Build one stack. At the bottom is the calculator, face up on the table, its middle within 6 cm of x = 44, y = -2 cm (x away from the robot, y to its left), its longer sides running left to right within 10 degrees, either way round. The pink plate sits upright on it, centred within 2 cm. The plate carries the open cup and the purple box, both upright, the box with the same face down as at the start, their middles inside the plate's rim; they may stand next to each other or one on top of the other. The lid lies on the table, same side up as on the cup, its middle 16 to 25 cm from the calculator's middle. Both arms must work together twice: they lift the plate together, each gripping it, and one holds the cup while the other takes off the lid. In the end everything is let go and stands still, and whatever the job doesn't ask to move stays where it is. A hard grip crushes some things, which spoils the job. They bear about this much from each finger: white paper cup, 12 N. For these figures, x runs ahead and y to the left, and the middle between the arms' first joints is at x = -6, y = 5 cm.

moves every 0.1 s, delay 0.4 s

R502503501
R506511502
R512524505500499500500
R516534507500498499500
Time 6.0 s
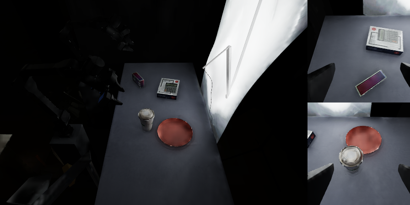C544 R462642407577564500501500400086 L465642531576565499500499400087

R516543509500497499500
R513548510
R509550511500497499500
R504551511500497499500
R500546510
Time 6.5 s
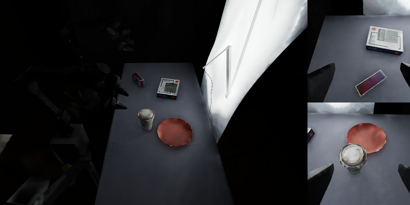C544 R467653409577564502503500400086 L465642531576565499500499400087

R497539508500498499500
R496528506
R496517503
R498506502
hold
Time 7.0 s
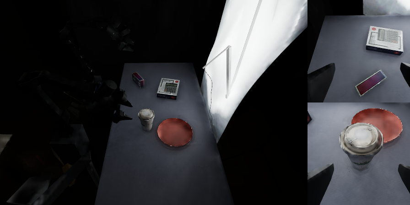C544 R469677414578563506507500400086 L465642531576565499500499400087

hold
hold
hold
R502500500
R506502501501500499500
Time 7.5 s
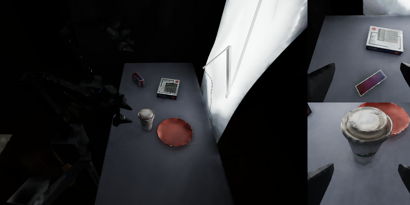C544 R468684416578562507509500400086 L465642531576565499500499400087

R512502501501500496500
R516505502501499494500
R519506502500500493500
R522508502500500492500
R523509502501500492500
R523510501501500491500
R521511502501500490500
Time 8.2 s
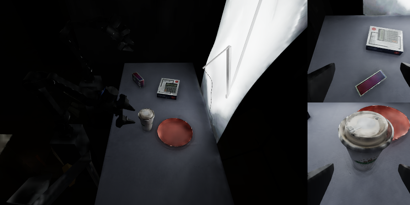C544 R473685416581558507508501400086 L465642531576565499500499400087

R519511502501500490500
R516511500501500490500
R513511501500500491500
R511509501500500491500
R509508500501500492500
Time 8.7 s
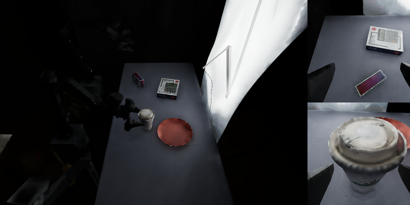C544 R484691416589545507508500400086 L465642531576565499500499400087

R506507500501500492500
R503506500501500494500
R501505501500500496500
R501502501
hold
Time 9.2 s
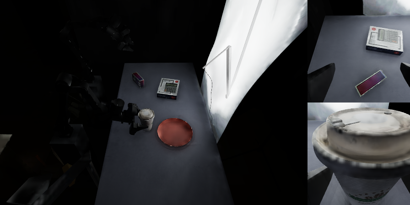C544 R490696416595531507507501400086 L465642531576565499500499400087

hold
hold
hold
hold
R500500500500500499495 L500500501500500500495
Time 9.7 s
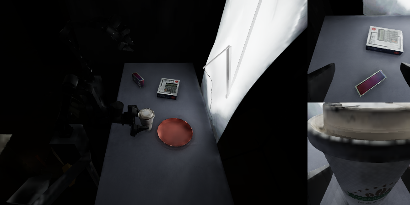C544 R490698417596526507508501400086 L465642531576565499500499400087

R500501500500500499495 L500500499500500500495
R500500500500500500495 L500500500500500500495
R500500500500500500495 L500500501500500500495
R500500500500500500495 L500500500500500500495
R500499500500500500495
R500500501500499500495
R500500500500500500495
R500500499500500500495
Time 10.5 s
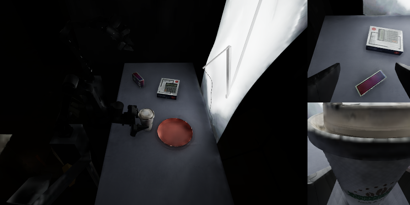C544 R490698417596526507508501400073 L465642531576565499499499400073

R500500499500500500495
R500500501500500500495
R500500500500500500509
hold
hold
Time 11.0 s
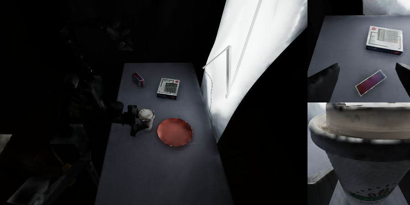C544 R490698417596526507508501400068 L465642531576565499499499400074

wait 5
R500495500
R500490500
R500485500
R500483500
R500489500
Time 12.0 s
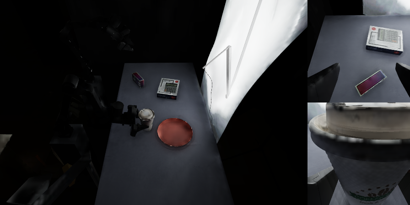C544 R490698417596526508508501400068 L465642531576565499499499400074

R500497500
R500500500
hold
hold
R496501511500497500500
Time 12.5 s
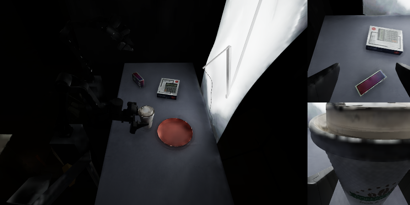C544 R490692417596526508508501400068 L465642531576565499499499400074

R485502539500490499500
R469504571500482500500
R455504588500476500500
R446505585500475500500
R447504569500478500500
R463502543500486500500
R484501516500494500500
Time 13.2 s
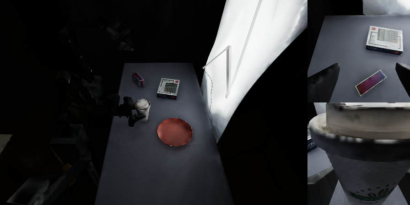C544 R482693436594526524525501403068 L465642531576565499499499400074

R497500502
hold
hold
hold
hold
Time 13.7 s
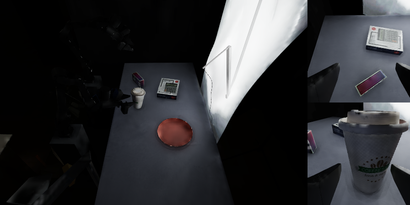C544 R465694459584525547549501413066 L465642531576565499499499400074

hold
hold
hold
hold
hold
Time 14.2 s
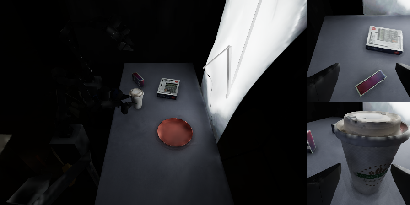C544 R465694459584525547549501413066 L465642531576565499499499400074

R500501500500500500520
R500500501500500500520
R499500501500500500509
hold
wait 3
R504501501
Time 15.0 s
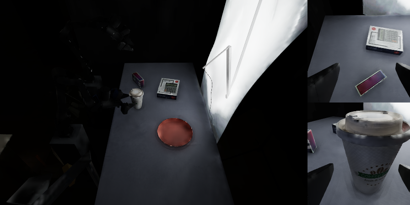C544 R464694460584525548549501413086 L465642531576565499499499400074

R507502502
R508503503
R507503503
R506503503
R506502502
R505502502
R505502502
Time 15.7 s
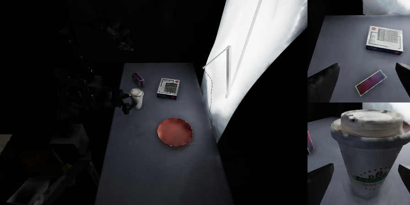C544 R467695460584525547549501413086 L465642531576565499499499400074

R505502502
R504502502500501500500
R504502502
R504502502
R504502501
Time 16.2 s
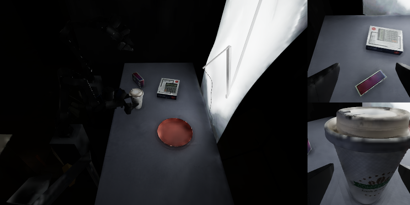C544 R470696461584525547549501413086 L465642531576565499499499400074

R504502502
R504502502
R505502502
R505501501
R503501502
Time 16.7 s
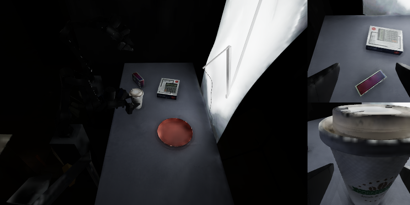C544 R471697462585525547548501412086 L465642531576565499499499400074

R501502501
hold
hold
hold
hold
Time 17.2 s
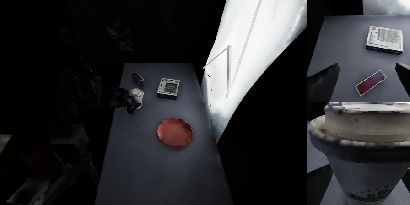C544 R473697463585525547548501412086 L465642531576565499499499400074

R501500499500501500495
R500500499500500500495
R500500500500500500495
R500500501500500500495
R500500500500500500495
R501499499500500500495
R500500500500500500495
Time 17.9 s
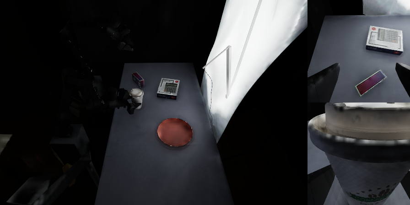C544 R473698463585525546548501412079 L465642531576565499499499400074

R500500500500500500495
R500500500500500500495
R500501500500500500495
R499501500500500500495
R499500500500500500509
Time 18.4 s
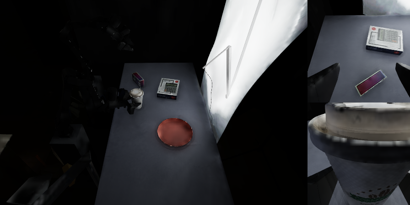C544 R473698462585525546548501412069 L465642531576565499499499400074

hold
hold
hold
L502500497499500501500
L507502489497500503500
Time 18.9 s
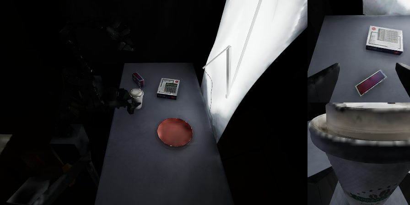C544 R473698463585525547548501412068 L465642531576565499499499400074

L513505477495501507500
L518509465493500511500
L521513454492499513500
L521518445493498515500
L518522436494498517500
L513528431496498518500
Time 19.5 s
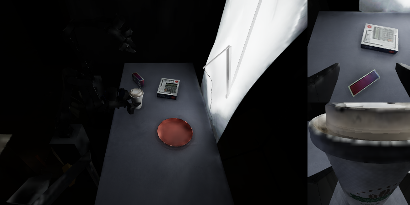C544 R473698463585525547548501412068 L467643527573569496499496400074

L506531429498497517500
L499535429500497515500
L493535433502497513500
L488533441504497511500
L486529451504497509500
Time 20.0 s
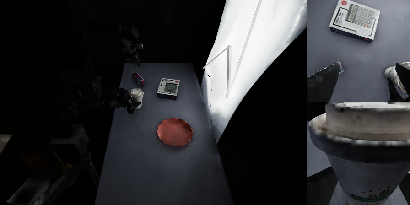C544 R473698463585525547548501412068 L477653499551585490505486401074

L488522464503497506500
L493513479502498503500
L497505492
hold
hold
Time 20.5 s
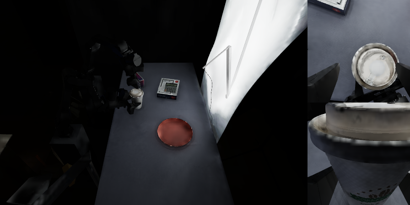C544 R473698463585525547548501412068 L472671465531595498513493401074

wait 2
L500501499
L501503499
L501505500501500501500
L500505500
L500505499501500501500
L500505499
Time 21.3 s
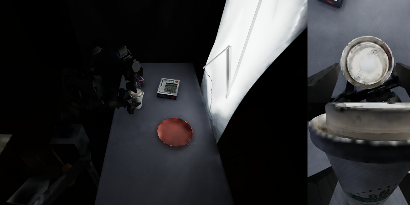C544 R473698463585525547548501412068 L471674462529596500514495401074

L501505499501501501500
L501505499
L501505499501500502500
L500505499
L500504499
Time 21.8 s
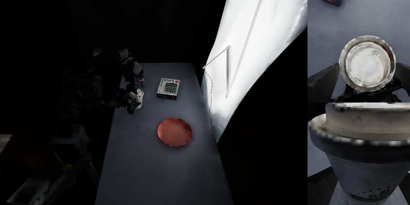C544 R473698463585525547548501412068 L471676462528596501514497401074

L500505499
L500504500501500501500
L500503500
L500503500
L500504500
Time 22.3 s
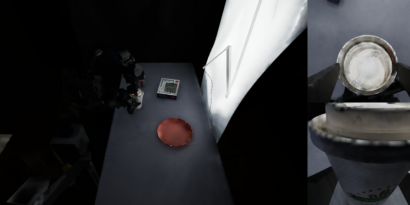C544 R473698463585525547548501412068 L472678461526597502514499401074

L500505499
L500505500
L500505500
L500500500
L500500500
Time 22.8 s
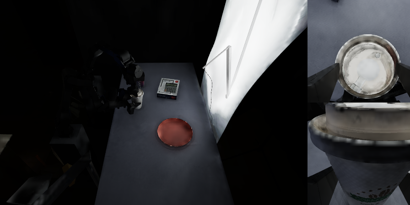C544 R473698463585525547548501412068 L472680461525597503514499401074

L501502500
L500502500
hold
hold
L500503500500500500495
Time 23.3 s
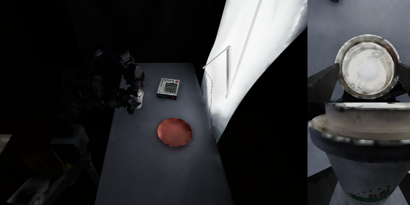C544 R473698463585525547548501412068 L472680461525597503514499401074

L500502500500500500495
L500501500500500500495
L500501501500500500495
L499502500500500500495
L500502500500500500495
L500501500500500501495
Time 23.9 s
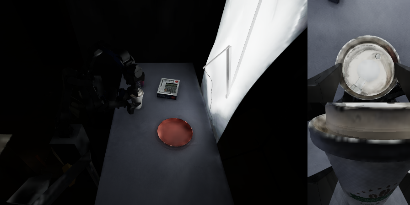C544 R473698463585525547548500412068 L472680461526597503514499401068

L499501500500500501495
L500501500500500500495
L501495500500500500509
L502490500
L502488500
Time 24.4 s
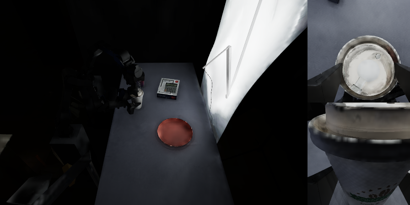C544 R473698463585525547548500412068 L472680461526597503514499401065

L500488505
L500488509
L500487512
L499487514
R501500498 L499490514
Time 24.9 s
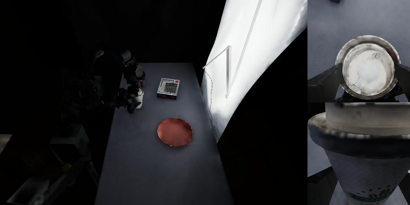C544 R474697463585524547548501412068 L472679462524597503514500401066

L499491510
L499491510
L498490511
L498490513
L498490512
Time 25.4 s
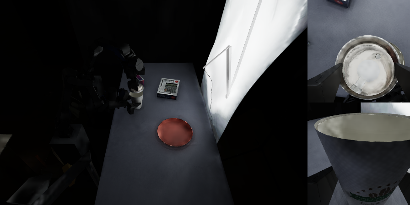C544 R473698462585525546548500412069 L472673467525597503515499401066

L498489512
L498489511
L499491510
R500492500 L498486518
R500484499 L496479527
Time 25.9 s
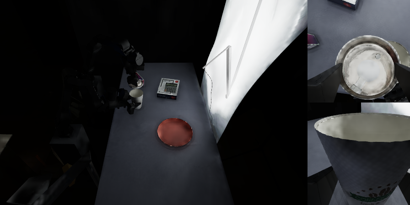C544 R473698462585525546548500412069 L471669473525597502515499401066

R500484500 L497483519
R500487501 L499493506
R501490500 L500499499
R501491500
R501492500
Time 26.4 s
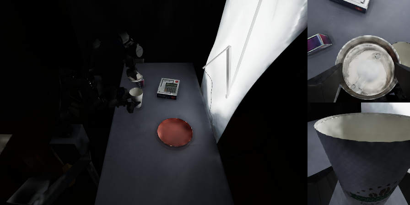C544 R473694462585526546548500412069 L470662482525597502515499401066

R501492500
R501493500
R500493501
R501493501
R501493500
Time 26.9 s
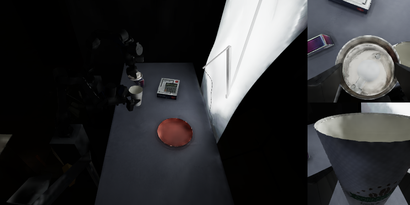C544 R473691463585526546548500412069 L470662482525597502514499401066

R501493500
R500493500
R500493501
R501494501
R501495500
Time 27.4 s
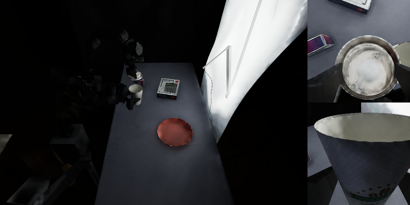C544 R473688463585526546548500412069 L470662482525597502514498401066

R500493500
R500494500
R501496501
R501498501
R501498500
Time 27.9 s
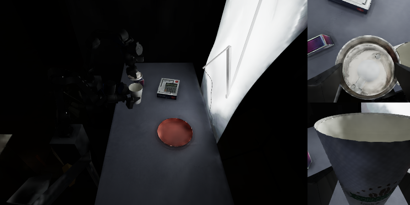C544 R473686463585526546548500412069 L470662482525597502514498401066

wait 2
R504498499
R515498496500502500500
R530496490500506500500
R544494482500509500500
R554493475500510500500
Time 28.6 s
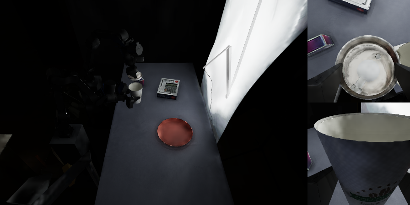C544 R473685462585525546548500412069 L470662482525597502514498401066

R562493466500512500500
R565494458500513500500
R566494450500514500500
R563496445500514500500
R557496441500513500500
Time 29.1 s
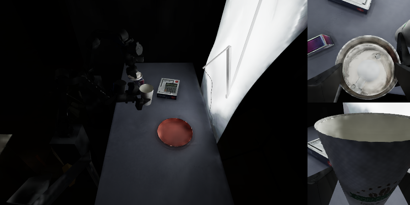C544 R493683454590525535536500407069 L470662482525597502514498401066

R550498440500512500500
R541498443500511500500
R532499451500509500500
R522500463499507500500
R513499478500504500500
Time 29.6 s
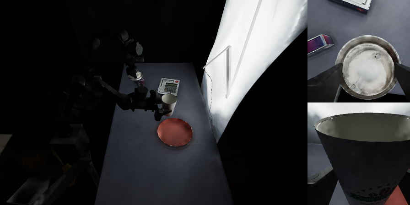C544 R524681428596526513513501401069 L470662482525597502514498401066

R505500492
R501500498
hold
hold
hold
